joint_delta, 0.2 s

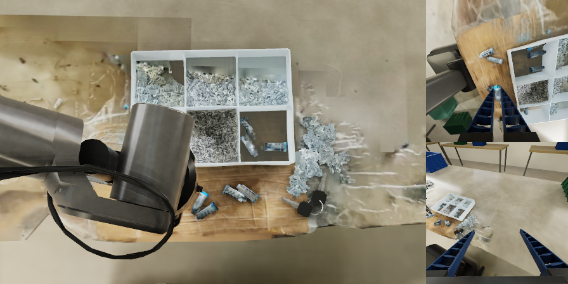R joints 50 -45 -71 -130 63 -66 51, 241 -413 239, 75 31 -59, 39 -92 0, 101. L joints -105 48 -95 -127 -90 -64 90, 244 53 68, 0 0 -100, 98 -19 0, 12. Camera 190 -2 893, 15 0 -99, 2 -100 0

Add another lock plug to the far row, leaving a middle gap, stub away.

L497497500493494499217494
